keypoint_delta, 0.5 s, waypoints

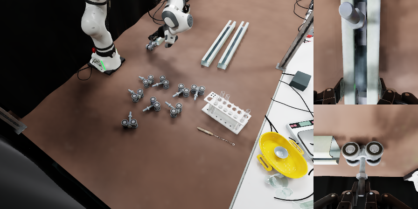R -95 773 1137, -70 56 43, -53 0 -85, 12. L 148 843 1530, 0 100 1, -85 0 53, 57. Camera 870, -5 81 58, 100 7 0

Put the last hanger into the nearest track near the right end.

R530501550497508486510507507 L500500500523500486477500514
